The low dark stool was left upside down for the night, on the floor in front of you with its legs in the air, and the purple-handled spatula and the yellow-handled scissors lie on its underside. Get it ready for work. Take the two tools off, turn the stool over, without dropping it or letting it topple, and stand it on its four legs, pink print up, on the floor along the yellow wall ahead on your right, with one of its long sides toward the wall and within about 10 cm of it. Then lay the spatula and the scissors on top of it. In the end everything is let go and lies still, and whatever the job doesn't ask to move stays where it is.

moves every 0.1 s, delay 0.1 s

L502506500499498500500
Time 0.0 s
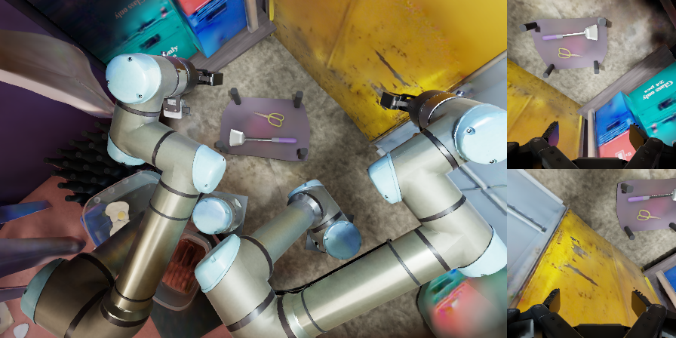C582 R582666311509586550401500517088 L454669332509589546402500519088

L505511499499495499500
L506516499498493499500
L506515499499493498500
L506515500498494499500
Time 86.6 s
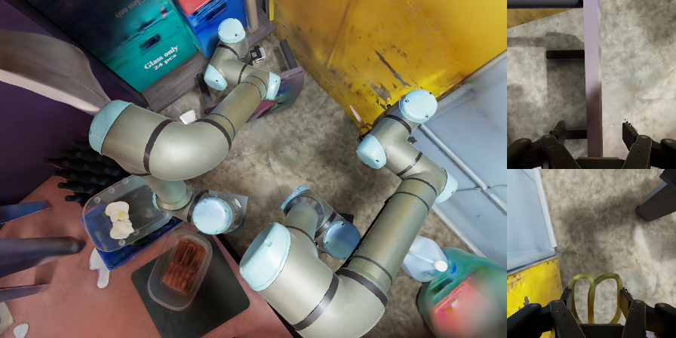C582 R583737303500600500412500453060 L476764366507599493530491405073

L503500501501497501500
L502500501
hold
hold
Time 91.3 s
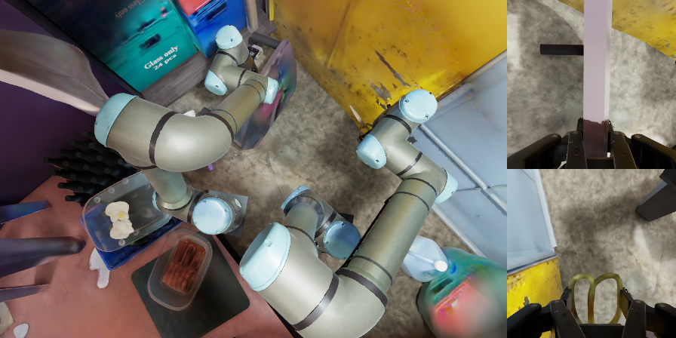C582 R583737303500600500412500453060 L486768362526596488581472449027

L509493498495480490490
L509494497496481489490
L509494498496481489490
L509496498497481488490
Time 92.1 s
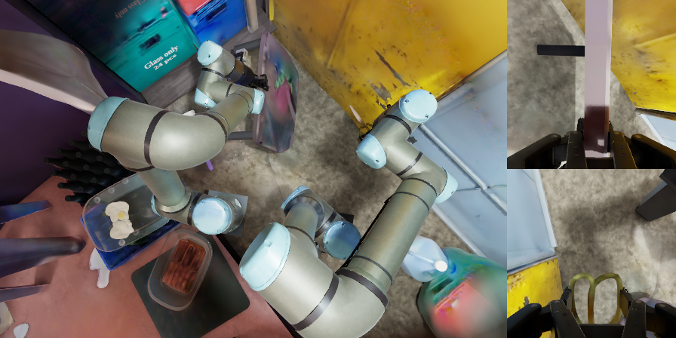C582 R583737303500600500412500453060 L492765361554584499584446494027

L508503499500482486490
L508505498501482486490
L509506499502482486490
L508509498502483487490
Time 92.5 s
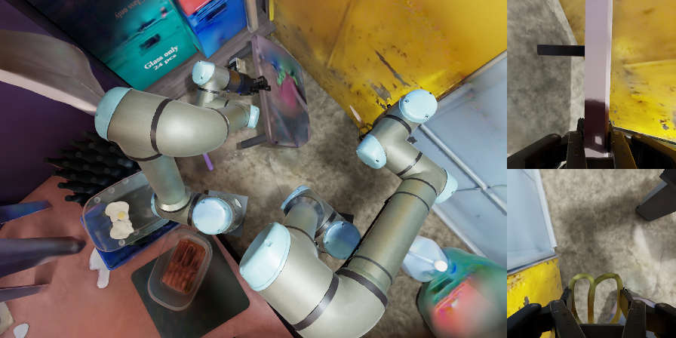C582 R583737303500600500412500453060 L495766360566574514573432511027

L508510498503483487490
L506507498502489491490
L505507499502491492490
L504507499502491493490
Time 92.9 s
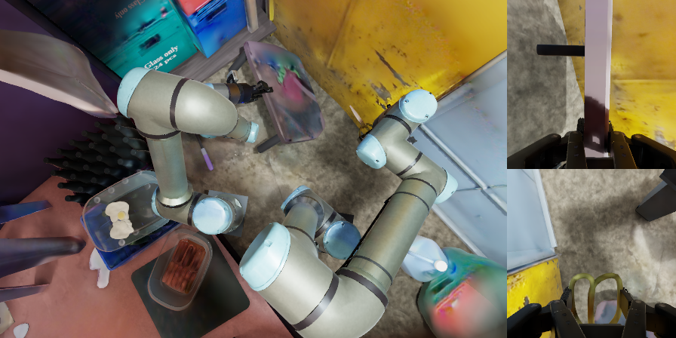C582 R583737303500600500412500453060 L497769360572563529560423521027

L505510499503489492490
L503506499502493495490
L502506500502495496490
L502506499502495496490
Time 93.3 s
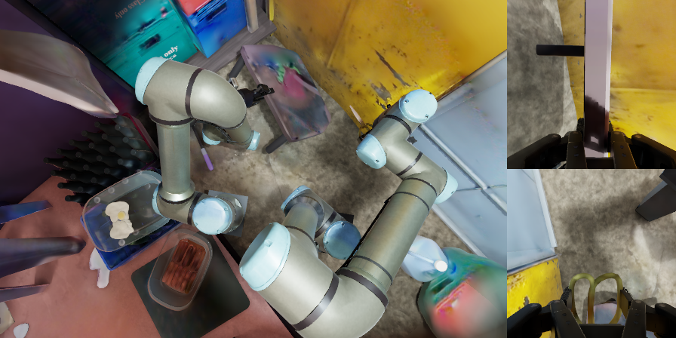C582 R583737303500600500412500453060 L499771360573556539551417524027

L503508499503493495490
L503506499502494495490
L503506499502495496490
L502505499502496496490
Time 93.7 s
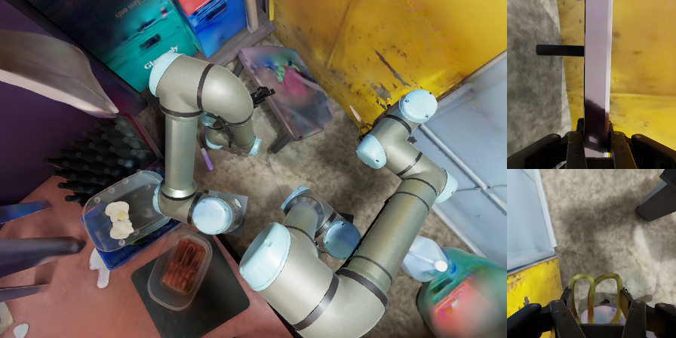C582 R583737303500600500412500453060 L499774360573551546544414526027

L502505500502496497490
L501504500502496497490
L502503500502497498490
L502503499502497498490
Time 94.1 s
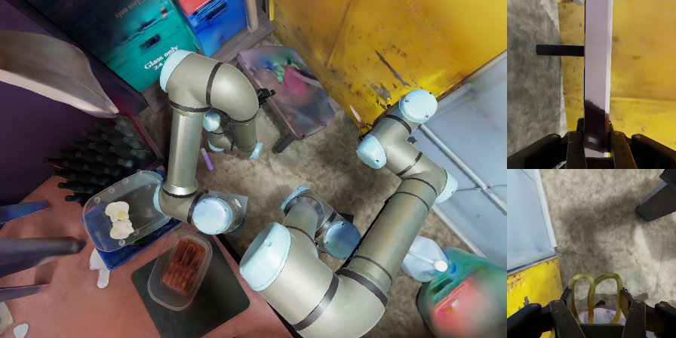C582 R583737303500600500412500453060 L500775360572547551540412526027

L502503500
L501503500501498498490
L501502500
L501502499501498498490
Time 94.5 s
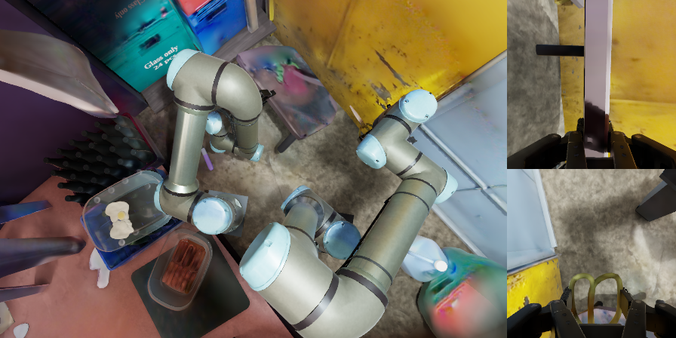C582 R583737303500600500412500453060 L500776360571545553538411526027

L501502500501498498490
L501503500502497498490
L501503500502498498490
L501503499
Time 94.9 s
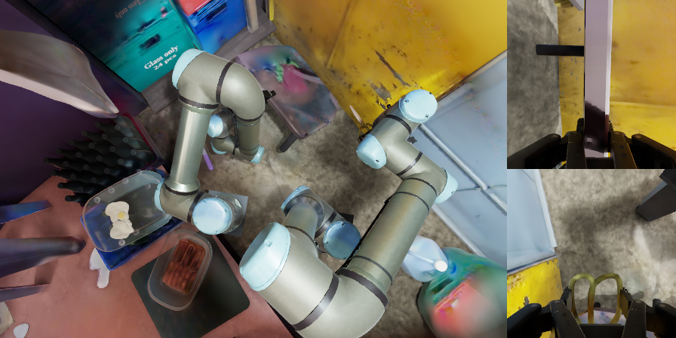C582 R583737303500600500412500453060 L501777360571543556535410525027

L501502500501498498490
L501502500
L501502500501497498490
hold
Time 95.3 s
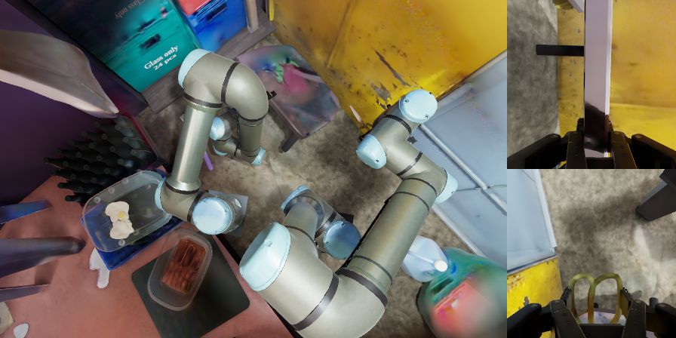C582 R583737303500600500412500453060 L501778360570541558533409525027

hold
hold
hold
L501506500
L500512500
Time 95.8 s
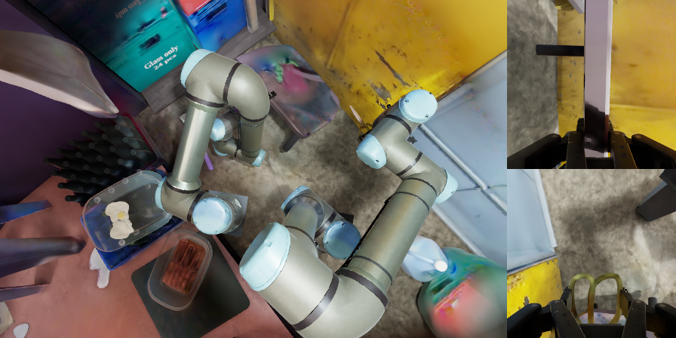C582 R583737303500600500412500453060 L501779360570540559532409525027

L500511500
L498509499500500500514
L497509499500500500507
L493512496500500500515
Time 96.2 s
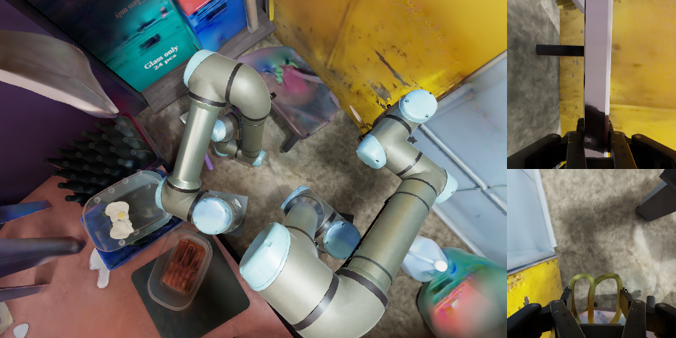C582 R583737303500600500412500453060 L501782360570540559532408525030

L491513494500500501508
L490511492500500501506
L490512492499500501507
L490513492499500500507
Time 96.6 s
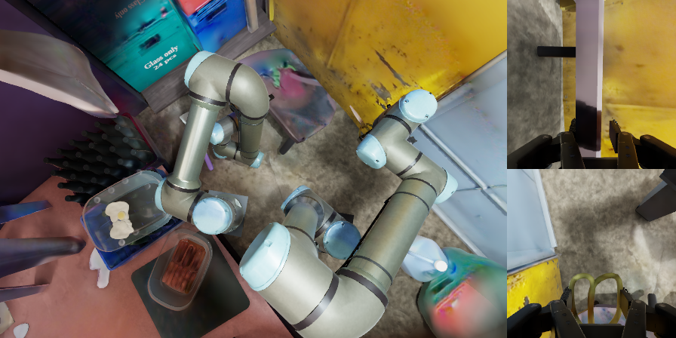C582 R583737303500600500412500453060 L498785358570540559532408524042

L490515492499500500506
L490515492
L490515492
L493510494
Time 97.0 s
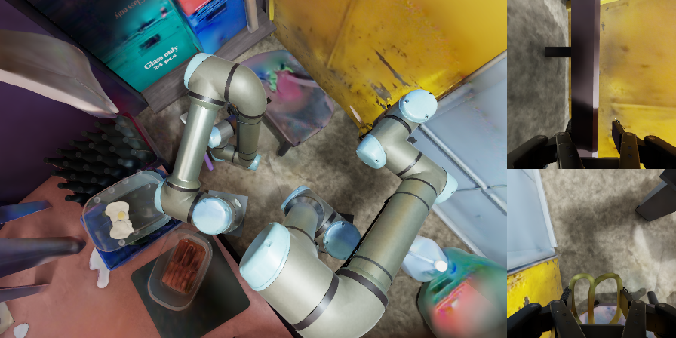C582 R583737303500600500412500453060 L494790355570540559532408524049

L494511495499500500505
L493512494499500500505
L491516493499500500505
L491515493
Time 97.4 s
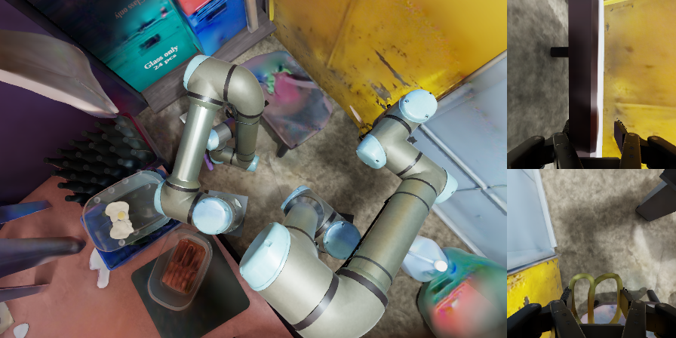C582 R583737303500600500412500453060 L492793353570540559531408524054

L492515493
L494512494
L494513494
L494513495
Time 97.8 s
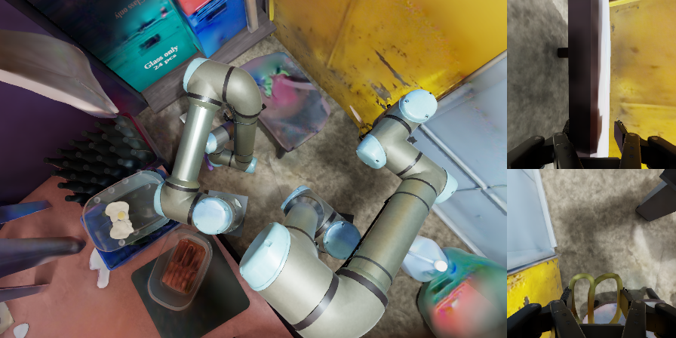C582 R583737303500600500412500453060 L489797351570540559531408524054

L492517494
L492516494
L493515494
L494514494
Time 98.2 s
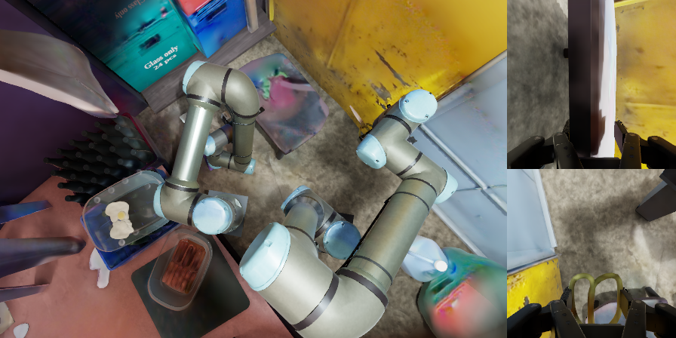C582 R583737303500600500412500453060 L487802350570540559531408524054

L494515495
L494516494
L500513500
L507509505
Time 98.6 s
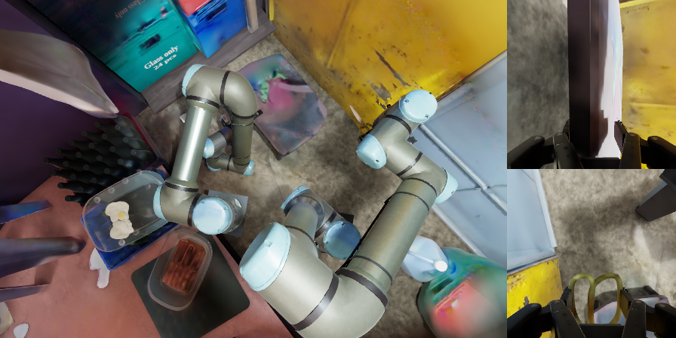C582 R583737303500600500412500453060 L485806348570540559531408524054

L510506508
L511504508
L512503509
L514502510
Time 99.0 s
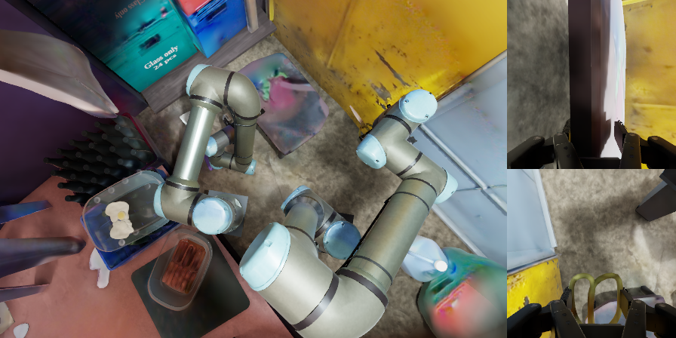C582 R583737303500600500412500453060 L488808351570540559532408524054

L513502510
L512502510
L512503510
L510504509
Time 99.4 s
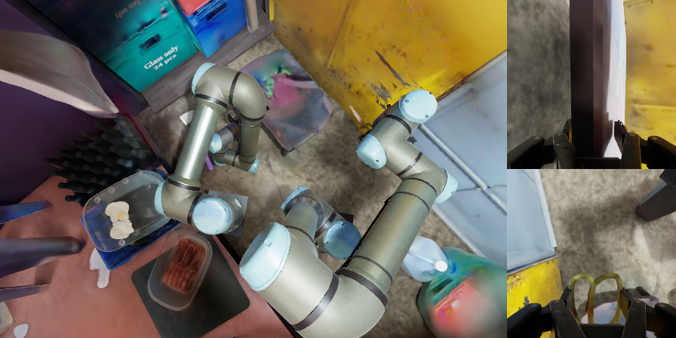C582 R583737303500600500412500453060 L492809354570540559532408524054

L506505505500500501508
L501507501500500501508
L500506499499500501517
L500504499499500500509
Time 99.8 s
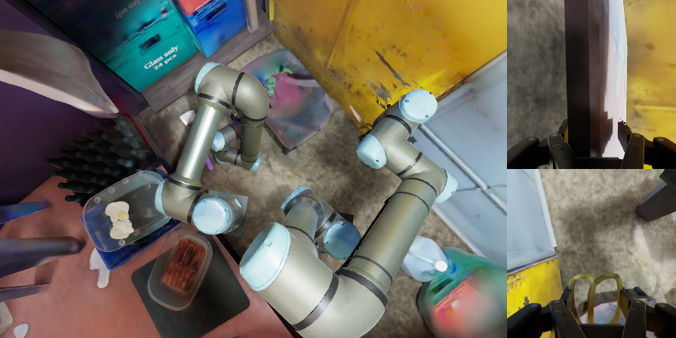C582 R583737303500600500412500453060 L495810356570540559532408524063

L500502499499500500509
hold
hold
hold
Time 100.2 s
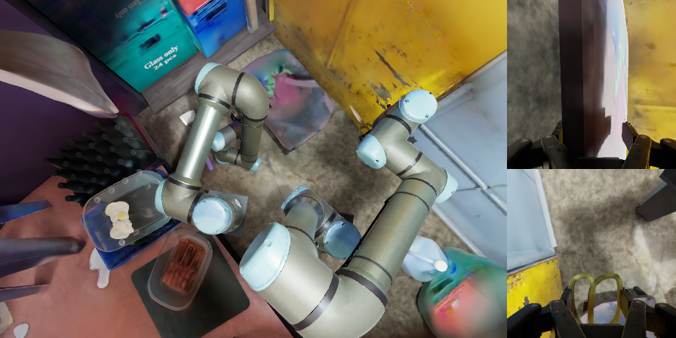C582 R583737303500600500412500453060 L495810356570540559532408524072

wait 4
L495498497
L491495493
L488493490
L489492491
L493495495
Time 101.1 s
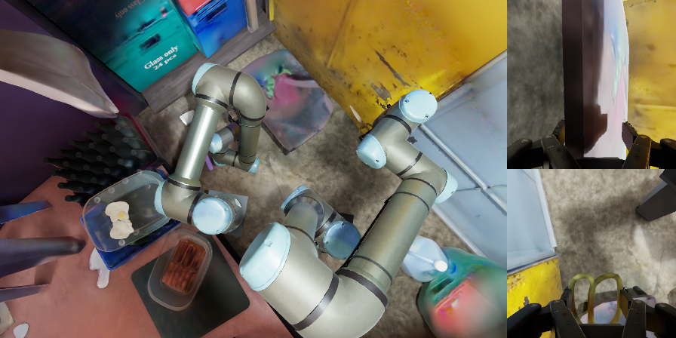C582 R583737303500600500412500453060 L492809353570541559532409525072

L493494495
L491494493
L488493491
L488493491
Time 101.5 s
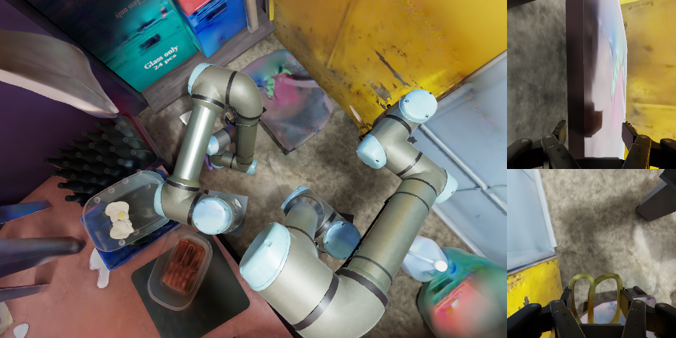C582 R583737303500600500412500453060 L488808350570541559532409525072

L488493491500500501500
L488492491
L489493492
L488495493499501502500
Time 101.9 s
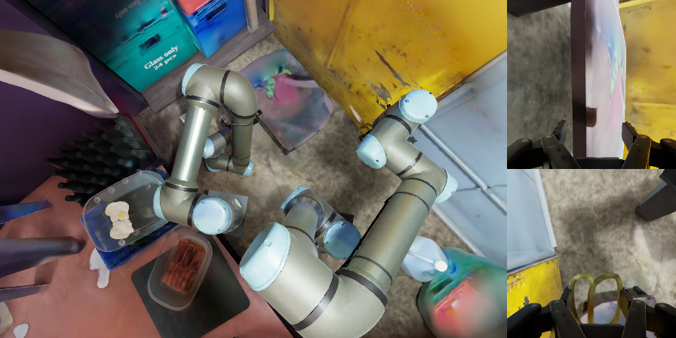C582 R583737303500600500412500453060 L484805347570542559533409525072

L486497493498501504500
L485499493497501505500
L485499493497501505500
L485499494497501505500
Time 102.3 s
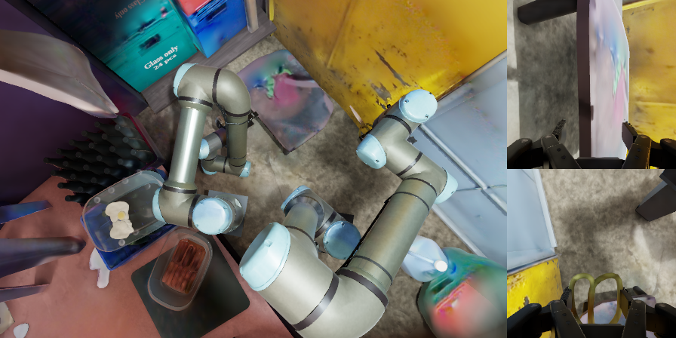C582 R583737303500600500412500453060 L479805344568546557537411528072

L485498494497501505500
L487499495498501504500
R498502503 L487499494498502504500
R495504506 L486500494497502505500
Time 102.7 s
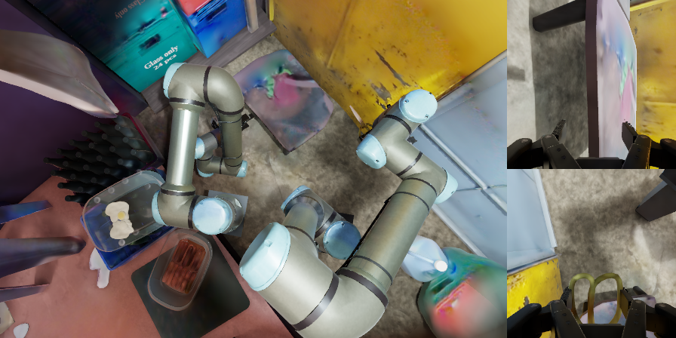C582 R583737303500600500412500453060 L474805342566552554543415530072

R494506509 L485500494496501506500
R494506509500499500490 L485501495496501506500
R494506508 L484501495497501506500
R494505508 L484501494497502506500
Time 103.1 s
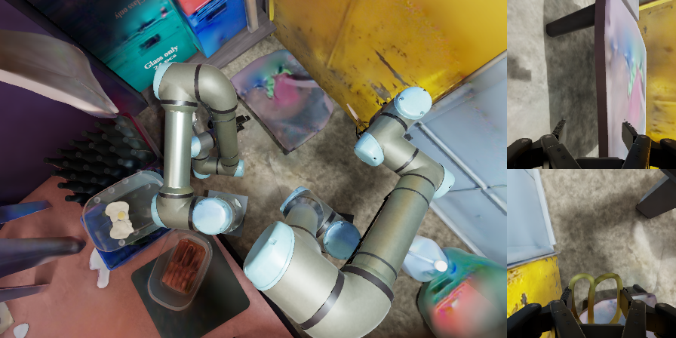C582 R581739306500600500412500452060 L469805339563559550549420534072

R496504506 L490499496498501503500
R495505507500499500490 L490500497498501503495
R494506509 L490500497498501503495
R491508512 L487500495497501505495
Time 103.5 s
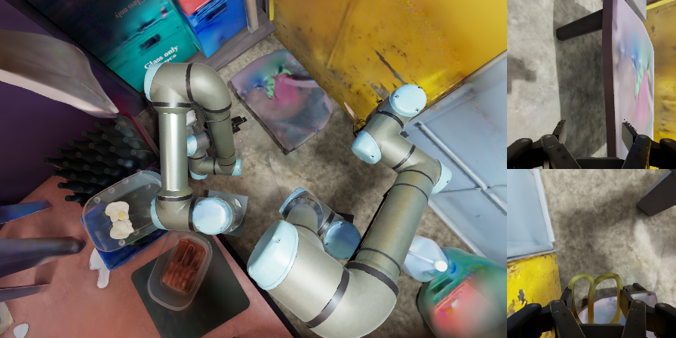C582 R579740308500600500412500452060 L465805338561563548553423535072

R492508512500499500490 L487500495497501505500
R491508512 L486500495497501505500
R492508512 L486501496498501505500
R491508512500499500490 L486501495498501505500
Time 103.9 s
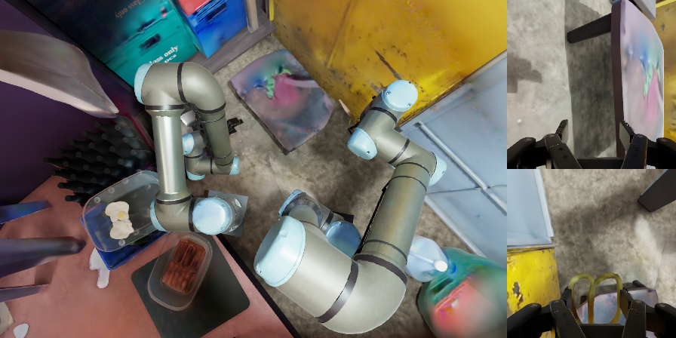C582 R576744312500600500413500450060 L460806336557569544558428538067

R495505508 L491500497498501504500
R494505508 L490499497498501504500
R494506510 L490500497498501504500
R491508512500499500490 L486501495497501505500
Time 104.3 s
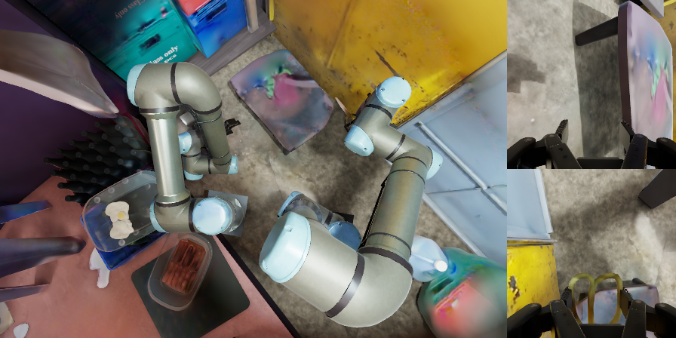C582 R573746316500600500414500450060 L456806334554573541562432539067

R492508512 L487501495497501505500
R491508512 L486500495497501505500
R492509512500499500490 L486500495497501505500
R491508512 L486500495497501505500
